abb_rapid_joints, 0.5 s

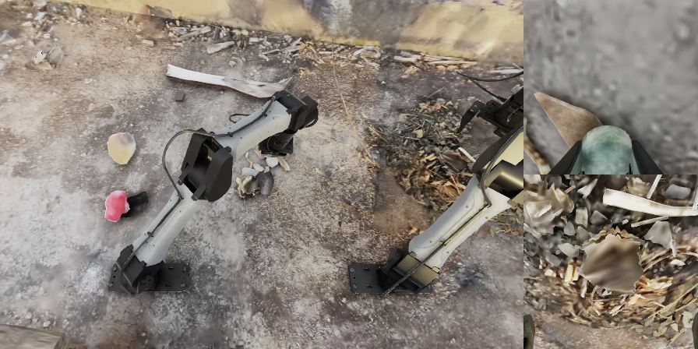R joints -37 126 125 -91 -1 8, 329 -557 150, -1 3 -100, -71 -71 -1, 98. L joints -46 151 140 -84 -17 -46, 374 -3 22, 16 26 -95, 1 -96 -27, 29. Camera -70 0 733, 46 2 -89, 1 -100 -2
T_ROB_R: MoveAbsJ [-37.4,125.5,125.3,-91.4,-1.1,7.8], vmax, fine, tool0;
T_ROB_R: g_MoveTo 97.8;
T_ROB_L: MoveAbsJ [-45.8,151.4,140.3,-83.6,-17.1,-45.8], vmax, fine, tool0;
T_ROB_L: g_MoveTo 28.7;

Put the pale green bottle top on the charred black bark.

T_ROB_R: MoveAbsJ [-31.7,116.0,108.4,-84.7,-1.4,13.5], vmax, fine, tool0;
T_ROB_R: g_MoveTo 98.2;
T_ROB_L: MoveAbsJ [-45.4,144.9,137.6,-84.7,-16.9,-43.8], vmax, fine, tool0;
T_ROB_L: g_MoveTo 21.7;
